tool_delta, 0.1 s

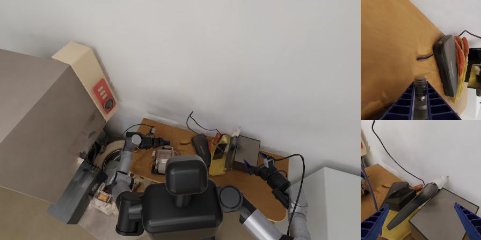R 389 1071 430, -42 27 87, 90 2 43, 103. L -116 1287 624, 76 57 30, 61 -79 -6, 18. Camera 1364, -2 84 54, 100 2 0

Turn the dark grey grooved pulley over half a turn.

L500499500488501494515
